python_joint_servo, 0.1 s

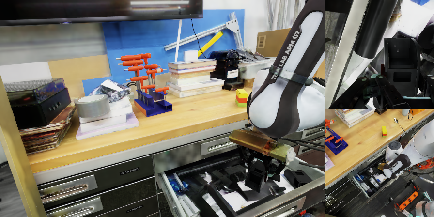R joints 0 12 -1 -153 -1 167 65, 407 -2 189, -2 1 -100, 91 42 -1, 46. Camera 89 381 598, 91 -23 -35, -27 -96 -8
arm.servo_j([0.000, 0.217, -0.010, -2.678, -0.015, 2.910, 1.137])
arm.gripper.move(0.046)

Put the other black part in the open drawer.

arm.servo_j([0.002, 0.384, -0.016, -2.616, -0.029, 3.029, 1.122])
arm.gripper.move(0.005)
